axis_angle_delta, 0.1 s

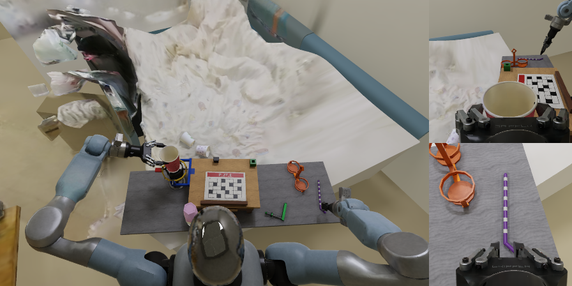R 276 -541 133, 37 -9 -92, -21 -98 1, 22. L 486 197 356, 7 -90 -44, -100 -5 -4, 83. Camera -92 0 1296, 56 -2 -83, -5 -100 -2

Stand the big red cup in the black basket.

right position: -0.2 0.0 -0.2; rotation: 0.21 0.79 -0.57 0.4; gripper: 2.2
left position: 0.0 0.0 0.0; rotation: 0.36 -0.76 -0.54 0.1; gripper: 7.6
